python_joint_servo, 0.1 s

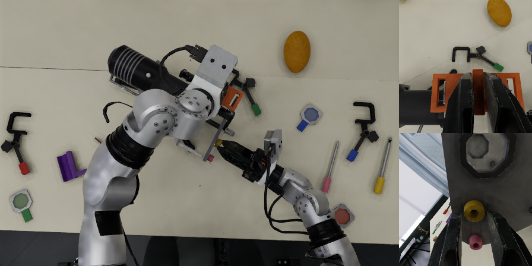R joints -23 -38 26 5 78 21 36, 304 -34 104, 48 87 1, 62 -34 -71, 20. L joints -97 24 -34 32 -102 75 47, 397 -18 228, 62 -33 -71, -48 -88 -1, 10. Camera 144 13 840, 25 1 -97, 3 -100 0
right.servo_j([-0.409, -0.662, 0.448, 0.095, 1.367, 0.362, 0.623])
right.gripper.move(0.020)
left.servo_j([-1.697, 0.423, -0.592, 0.567, -1.775, 1.307, 0.822])
left.gripper.move(0.010)

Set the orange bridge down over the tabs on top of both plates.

right.gripper.move(0.016)
left.servo_j([-1.655, 0.441, -0.577, 0.556, -1.760, 1.282, 0.763])
left.gripper.move(0.000)
